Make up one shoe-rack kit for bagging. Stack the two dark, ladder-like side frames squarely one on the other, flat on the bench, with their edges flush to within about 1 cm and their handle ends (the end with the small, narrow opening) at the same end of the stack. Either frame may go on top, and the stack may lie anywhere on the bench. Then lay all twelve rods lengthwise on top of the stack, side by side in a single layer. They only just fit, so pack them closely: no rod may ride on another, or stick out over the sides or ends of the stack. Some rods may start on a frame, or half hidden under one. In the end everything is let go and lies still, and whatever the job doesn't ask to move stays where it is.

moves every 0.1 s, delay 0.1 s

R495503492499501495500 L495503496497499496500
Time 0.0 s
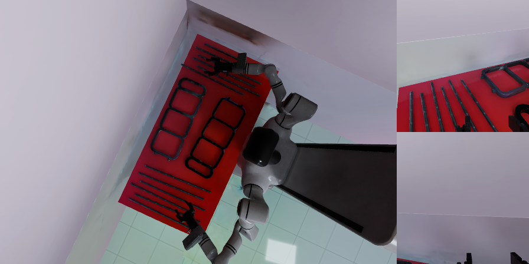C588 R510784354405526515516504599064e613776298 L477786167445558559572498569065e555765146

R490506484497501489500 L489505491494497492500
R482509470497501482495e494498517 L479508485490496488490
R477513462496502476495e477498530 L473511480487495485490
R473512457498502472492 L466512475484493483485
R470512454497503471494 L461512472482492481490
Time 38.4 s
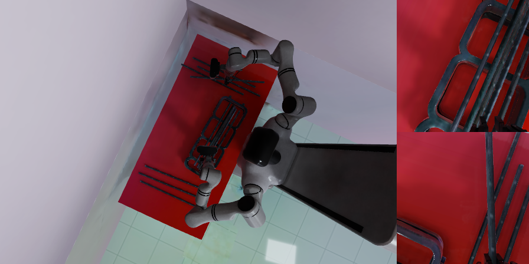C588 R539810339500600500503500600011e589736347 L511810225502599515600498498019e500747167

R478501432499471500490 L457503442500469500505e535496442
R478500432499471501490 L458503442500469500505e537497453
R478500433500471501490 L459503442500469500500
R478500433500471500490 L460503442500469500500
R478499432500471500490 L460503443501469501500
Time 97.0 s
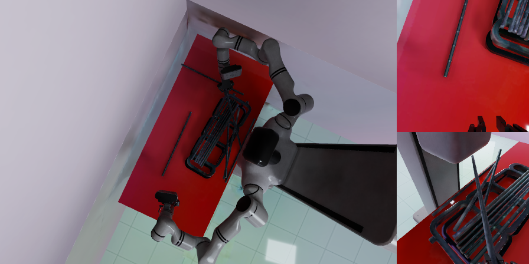C588 R538794318515579441403500474011e572724345 L465792176501599511599500485025e506725140

R474496499497514499490
R475500493497515500490
R477504487498515500490
R479508484498516500490
R478508483497517501490
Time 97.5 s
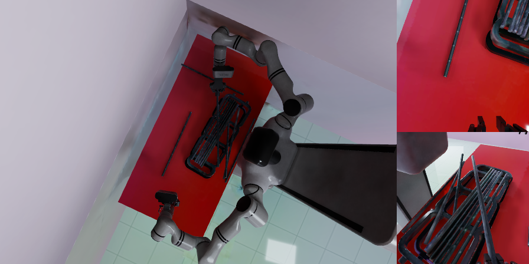C588 R525794315499577436400500501011e571726344 L465792176501599511599500485025e506725140

R479509483497517501490
R479509483498517500490
R479514482498517501490
R479519482498517502490
R487531485498513501490
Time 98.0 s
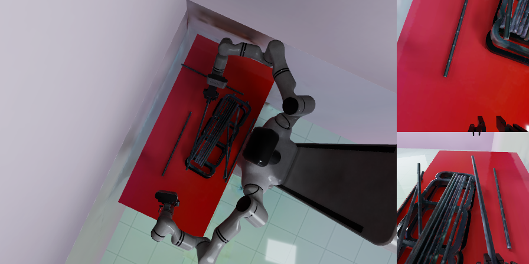C588 R512799306477574436406500533011e581733346 L465792176501599511599500485025e506725140

R492539488499508500490
R497542491499506499490
R497539492499504500490
R500537494
R500532494
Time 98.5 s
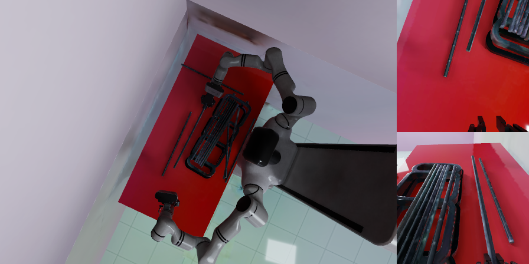C588 R509818302469573439411499545011e584744343 L465792176501599511599500485025e506725140

R500525496
R501520496
R500514497
R500511498
R500505499500500500514
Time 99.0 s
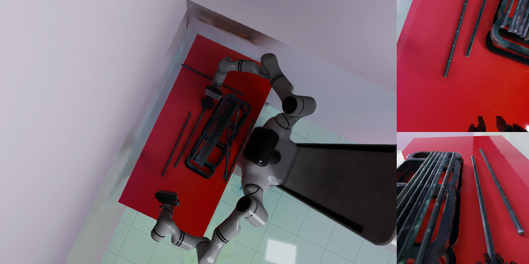C588 R509829301469573439411499545011e582749338 L465792176501599511599500485025e506725140

R500502498500500500511
R501501499500500500508
hold
hold
hold
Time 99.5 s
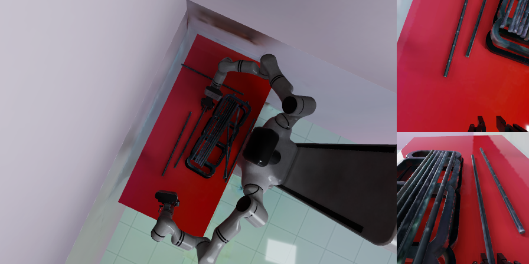C588 R509830300468573439411499545021e582749338 L465792176501599511599500485025e506725140

R501490501
R502479503
R506467508503499499500
R511460509505498498500
R515457510507496497500e512474516
R518456511509496496500e510472515
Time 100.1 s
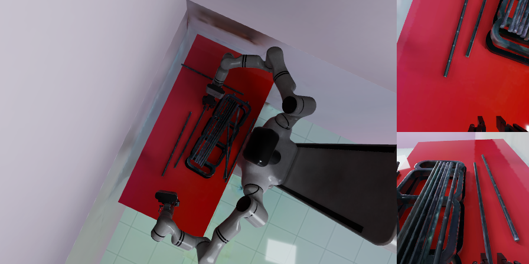C588 R512815301472576441410501544021e586741344 L465792176501599511599500485025e506725140

R527464504509494496500
R534471500509492496500
R540486495507493495500
R542496490506494495500
R544503488505494494500
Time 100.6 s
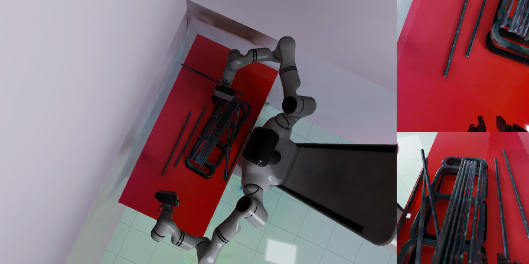C588 R528801300484585449406503534021e592729350 L465792176501599511599500485025e506725140

R543504488505493495500
R543505487505493495500
R542504487505494495500
R536503489504495496500
R531503491503495497500e508502500
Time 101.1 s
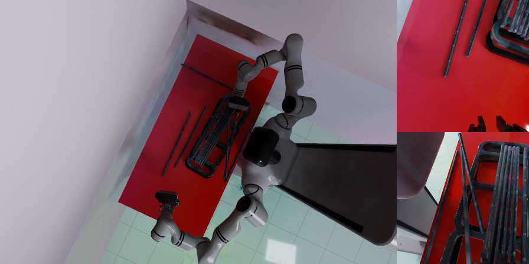C588 R551803292499590456403510524021e599725351 L465792176501599511599500485025e506725140

R516502496502498498500e504504499
R505501498
hold
hold
hold
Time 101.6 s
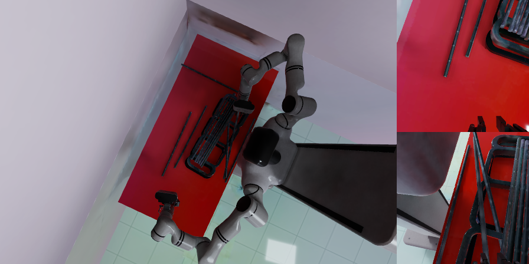C588 R557803290502591458403512521021e601726351 L465792176501599511599500485025e506725140

hold
R500510499
R501520497
R503522496
R502521495
R501516495
R500512495
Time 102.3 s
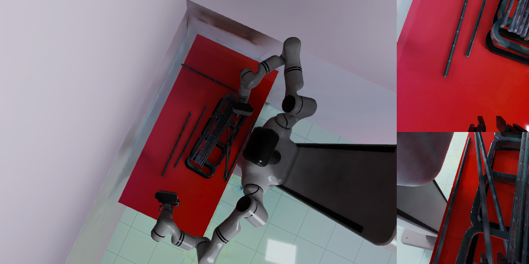C588 R557813289502591458403512521021e601732350 L465792176501599511599500485025e506725140

R500510495
R500510495
R500506497500500500478
R500502499500500500478
R500501500500500500489
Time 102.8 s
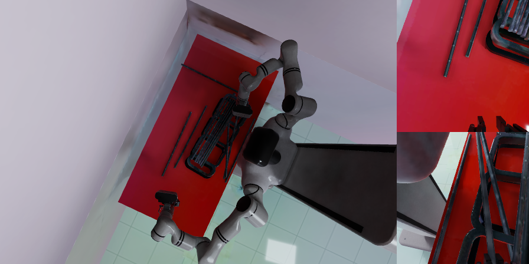C588 R557817287502591458403512521011e600735349 L465792176501599511599500485025e506725140

R500501500500500500489
R500500500500500500489
R501496504
R502492508502499499490
R503491514503498499490
R503490516503498500490
R506492525
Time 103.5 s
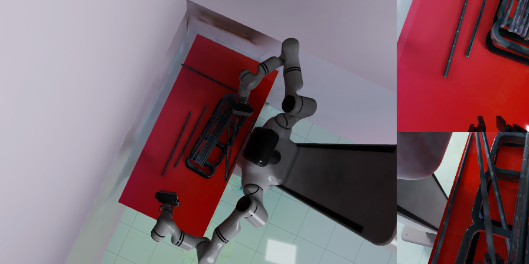C588 R558814290503592460403512519011e601732349 L465792176501599511599500485025e506725140

R507494531
R508496535501501499490
R508496533501500500490
R508496533e516493499
R508496533e514495499
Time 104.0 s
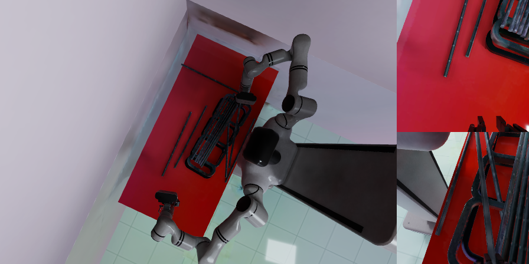C588 R561811306503592462402510517011e608725350 L465792176501599511599500485025e506725140

R508496532501501499490
R508496532
R507495532501500500490
R506494532
R495487528500501502490
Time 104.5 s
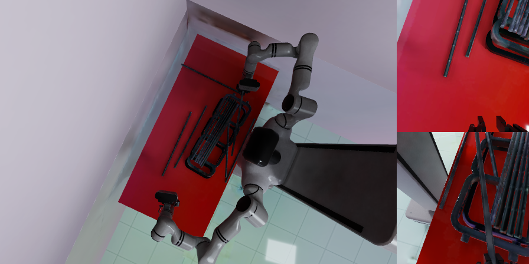C588 R564809323503593463402510517011e613722350 L465792176501599511599500485025e506725140

R486482524500502503490
R478478518500502503490
R475476514500502503490
R475477511499501504490
R478480510499501504490
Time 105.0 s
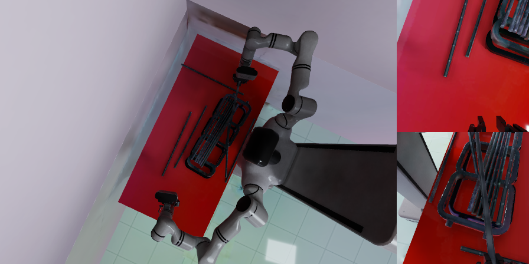C588 R556799333497593463402505520011e609718351 L465792176501599511599500485025e506725140

R487489506
R496496502
hold
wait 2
R488500494500501500490
R476502489500503500490
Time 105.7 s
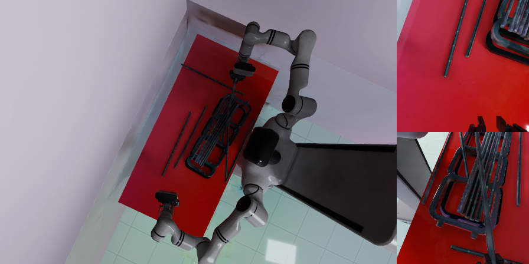C588 R551796335495592462402503522011e605717352 L465792176501599511599500485025e506725140

R461503482500504502490
R455504479500505502490
R451504477500505502490
R451505478500505501490
R451504477500505502490
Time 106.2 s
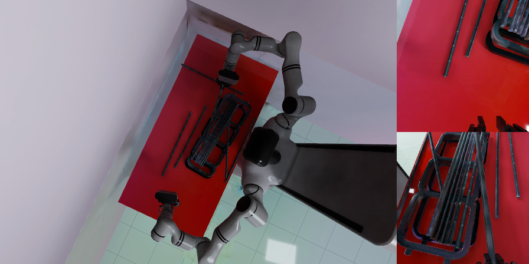C588 R531798326490592463405502532011e591721351 L465792176501599511599500485025e506725140

R452504476500505502490
R454509477500505502490
R456514477500504501490
R468525481499503501490
R476533484499502501490
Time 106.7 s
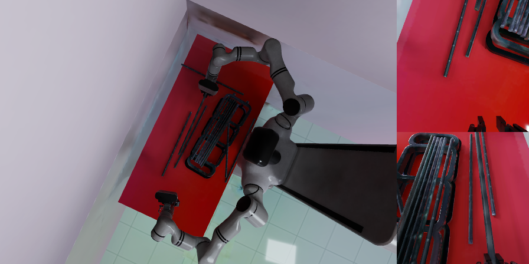C588 R508803316484592465409500541011e574727345 L465792176501599511599500485025e506725140

R489539491
R494539492
R498540494e497527488
R499540494499501500490e497527486
R499529494
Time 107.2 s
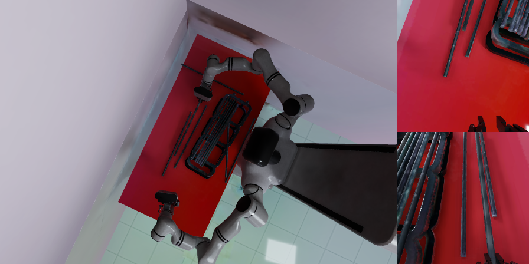C588 R503823313483592465409500542011e568737339 L465792176501599511599500485025e506725140

R500519496
R499512498 L506501513499499500500
R500510499 L512501525
R500506500500500500514 L517501537
R500502500500500500509 L519501543
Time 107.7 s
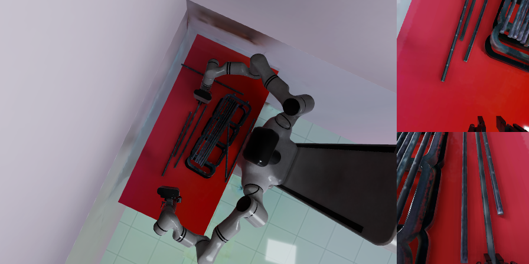C588 R502831311483592464410500543012e568742336 L468793182501600509599500487025e505727142

R502489502501501500506 L520501545
R503477504 L519501545
R509463508503507499500 L519501545
R515454508504514498500 L519501545501501501500
R520451510506516497500 L520500544
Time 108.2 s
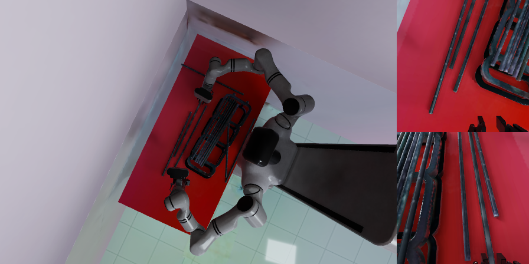C588 R505819311481592467414501551020e572737341 L479794203501600510599500488025e499731152

R523452511508518496500 L521500544
R526465508508520495500 L524501544500502500500
R529478507508522494500e513484508 L526501542
R533490505507523493500e510491505 L528500540500502499500e489498537
R533497503506523493500 L530500538499501498500e491496539
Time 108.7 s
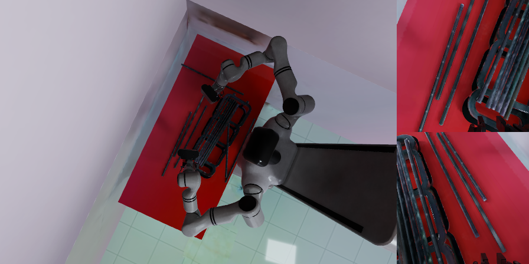C588 R519801314482597485442501581020e581725348 L491796224502600509599499489025e493734169

R534500502505522492500 L532500537499502497500
R533499502505522492500 L535501536499502497500
R532499501504523492500 L536501534499501497500
R532499500503522491500 L536501533499501497500
R533499500501522491505 L537502531498501497500
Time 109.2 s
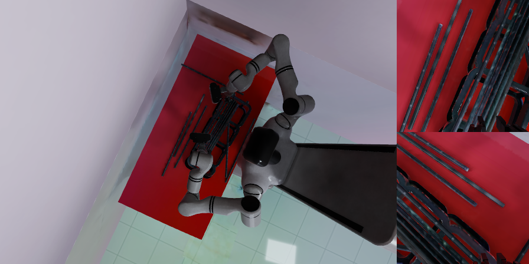C588 R536801314494600499484500599020e582722349 L508797241508599507599493491025e491735189

R533499499500523491505 L538503529498502497500e507496539
R534499500500524491505 L538504522499502497500e507499530
R534499499499523491500 L538505516500501497500
R533499499498522491500e516505503 L538508508500501496500
R532499499497522491500e520506503 L536508504500502496500
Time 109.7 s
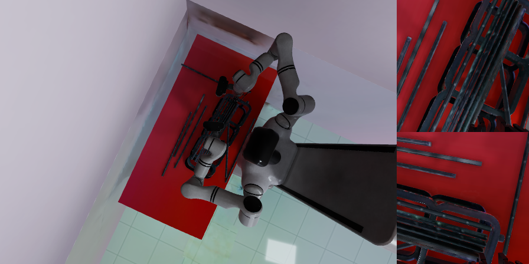C588 R554801314510599497528500596025e585721350 L527799252514599504599486492025e495736204

R526500499497517493500 L533508501500502497500
R518500500498513496500 L530508500500501497500
R508500500499507498500 L518504501
R503500500 L506501501
hold
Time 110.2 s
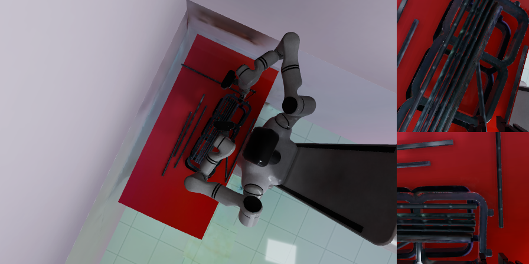C588 R563801313517598490550500587025e592722351 L540803252519598503598481490025e498741208

hold
R502512499 L500504488499499500500
R504524498 L499507476497498499500
R505530495 L498511469496497497500
R505531494499501501500 L499512467496496497500
R504525495 L502518477497497498500
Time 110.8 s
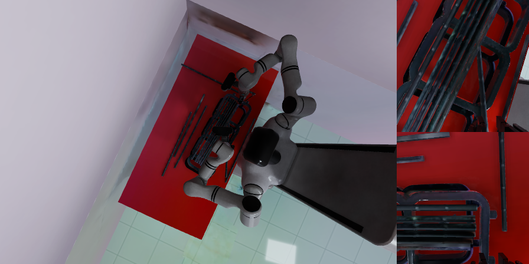C588 R565810313517598490551500586025e594727350 L540806243521598501598479493025e498744202

R504519496 L504523489
R501516497 L505518497
R502516497 L505513499
R501509498500500500474 L503507500
R500503499500500500474 L501502500
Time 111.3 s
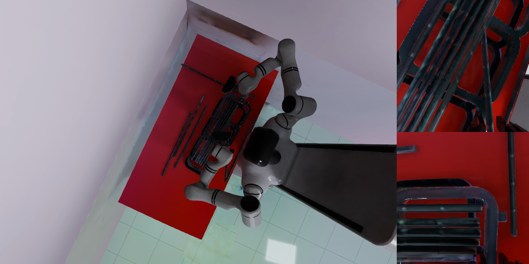C588 R567819311517598490551500586019e596733349 L542814238522598499597478496025e499749196

R499501500500500500486
R499500500500500500487
R499500500500500500486
R499499500
R499498500
R499498500
R500497500
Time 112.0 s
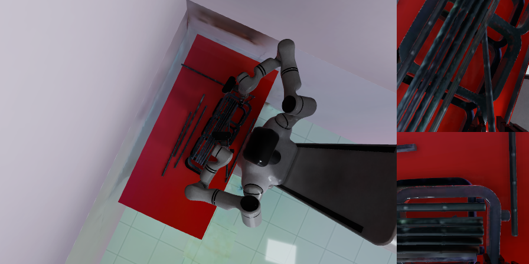C588 R567819311517598490551500586014e596734349 L542815238522598499597478496025e499749196

R500498499
hold
hold
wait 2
L500500500499500500475
L500500500499500500475
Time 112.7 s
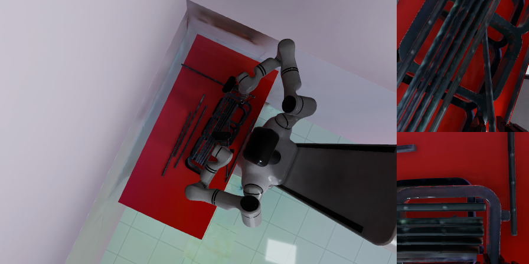C588 R567819311517598490551500586014e596734349 L542815238522597499597478496019e499749196

L500499500500501500487
L500499500500501500491
L499500500500500500491
L499500500500500500491
L499498495
L499497489500500498491
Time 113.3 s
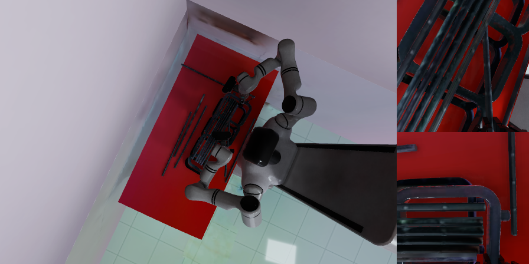C588 R567819311517598490551500586014e596734349 L542814238523597499597477496011e499749195

L499498488
L499498487499498498491
L500497486499498497491
L499498487
L499498487500499498491
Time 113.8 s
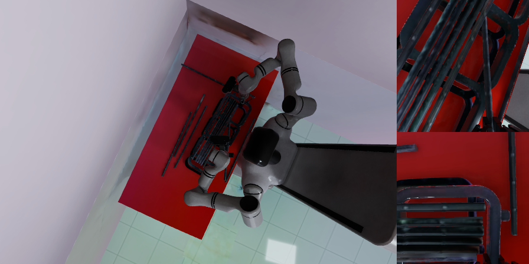C588 R567819311517598490551500586014e596734349 L541813233526597499597474496011e498749189

L499497485500499497491
L499498486499499498491
L499498487499499498491
L500498486499499497491
L499498487499498498491
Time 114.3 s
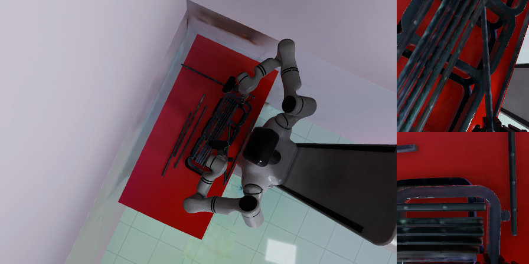C588 R567819311517598490551500586014e596734349 L541811226529596499596471496011e497748182

L500498486499498498491
L500498485500499497491
L499498486
L500498488499498498491
L500498489499498498491
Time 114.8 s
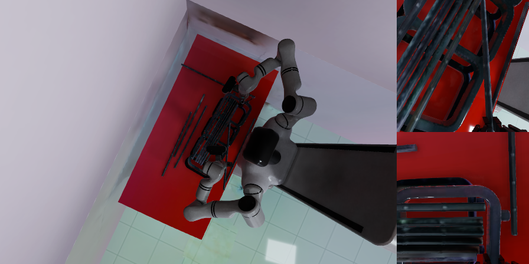C588 R567819311517598490551500586014e596734349 L540810220532595499595468498011e498748174

L500498489
L500498490499499498491
L500499491e505504489
L500499491500499498491e506504490
L502499492
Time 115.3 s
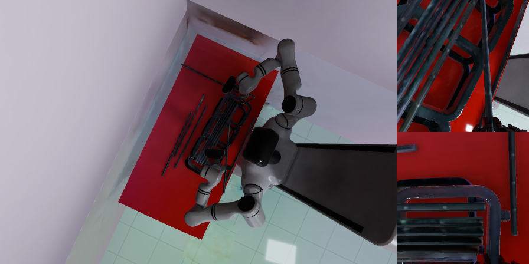C588 R567819311517598490551500586014e596734349 L539808216534594499594466499011e499747170

L501499492
L501500493499499498491
L501500494
L500500495
L500499494
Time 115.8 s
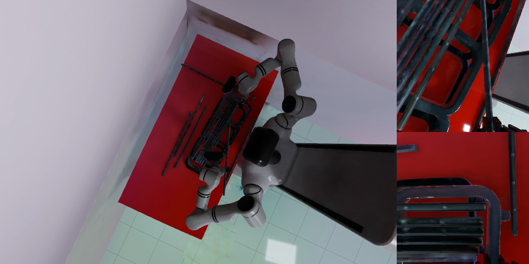C588 R567819311517598490551500586014e596734349 L539808213536593499593464499011e500747166

L501499494
L501499494499499498491
L501499494
L501500493
L501500493
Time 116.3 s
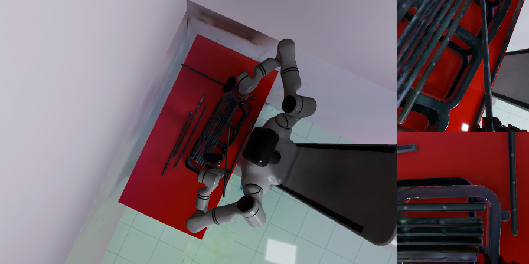C588 R567819311517598490551500586014e596734349 L539807211537593498593463500011e500747164

L501499494
L501499494500499498491
L501500496
L501501498
hold
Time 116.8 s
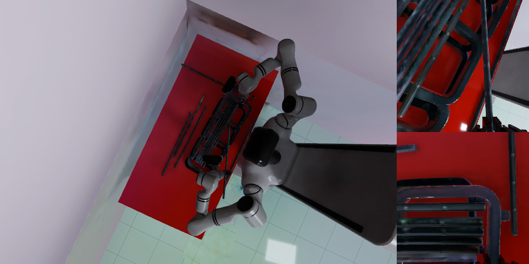C588 R567819311517598490551500586014e596734349 L539807209538593498593462500011e501746161

hold
hold
hold
hold
hold
hold
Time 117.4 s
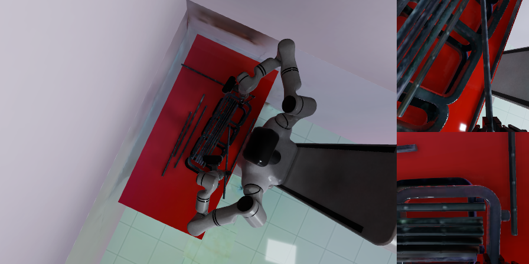C588 R567819311517598490551500586014e596734349 L539807209538592499592462500011e501746160

L499498498503501500491
L499497497506502500491
L499496496507502499491
L499496496508501499491
L497496496507501499491
L497496497507502499491
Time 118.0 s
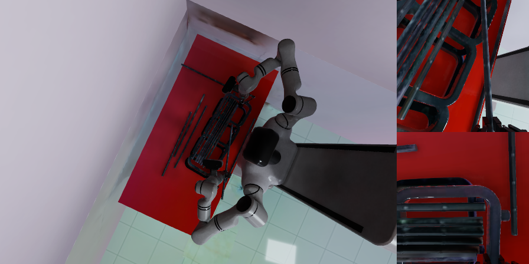C588 R567819311517598490551500586014e596734349 L538805208539592508592461491011e505745152

L493496503505503500491
L490497506502504501491
L488497509503506502491
L490497508503505502491
R498500499 L490497508502504502491
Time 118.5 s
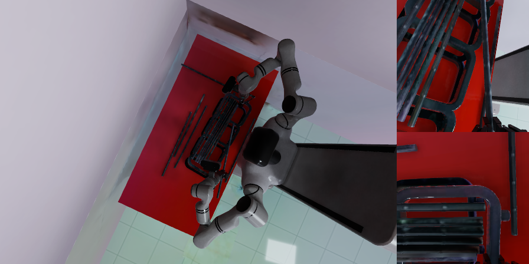C588 R567819311517598490551500586014e596734349 L534804210540591513591463482011e506744150

R497501498501500501490 L488496509502506502491
R497502498 L488496510502506503491
R497502497 L488496510503506503491
R497502498 L491498508502504502491
R497502499501500501490 L491498508501503502491
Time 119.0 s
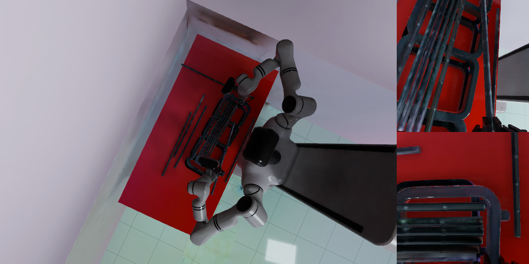C588 R565819310516598490551500586014e595734349 L529802214538592513590466474011e503743154

R497502499 L489498509502505503491
R497502498 L488498511502505504491
R497502498500499501490 L488498511502504504491
R498502498 L490498509502504503491
R498502498 L490498510502504504491
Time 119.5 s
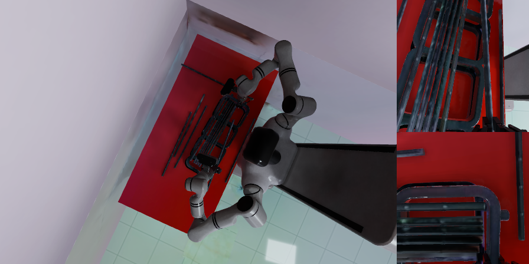C588 R564820309514599491551500586014e593735348 L524802218535593513590471467011e500742158

R498502498 L488499512502504505491
R497502498501500501490 L488499512502504505491
R497502498 L488499512502503505491
R497501498 L489499512502504505491
R498501499 L493499508501503503491
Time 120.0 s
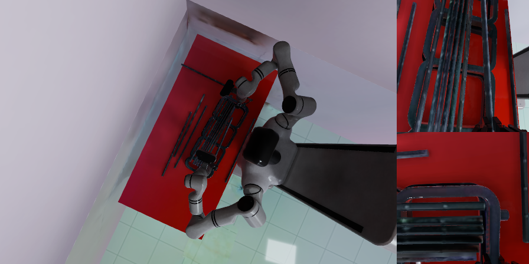C588 R562821308513599492550500586014e592736348 L519802222529595514590478462011e498741161

R499502500 L493498508501502503491
R499502500 L491498510502503504491
R499502500 L491499511502503504491e498503509
R500502501 L492499509502503504491e498503509
R500502501 L493498509502503503491
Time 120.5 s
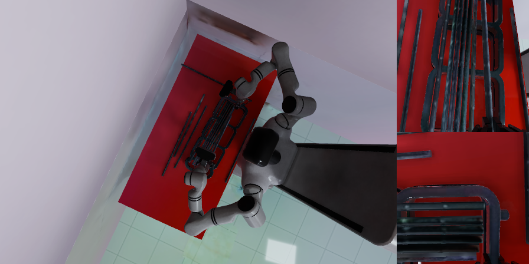C588 R561821307513599492550501587014e591737347 L515802226524596515589484458011e497741165

R500502501501500500490 L493498508501502503491
R500502501 L493498508501502503491
R500502500 L494499507501502503491
L496499505
L497498505501502502491
